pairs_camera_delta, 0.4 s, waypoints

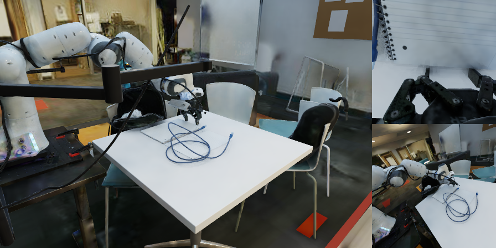R 35 -8 1463, 16 84 52, -74 -24 62, 79. Camera 534, -1 -93 -37

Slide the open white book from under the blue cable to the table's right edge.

position x=-36 y=+29 z=-22 rotation rx=-7.7 ry=-6.3 rz=+4.3 grip=-1
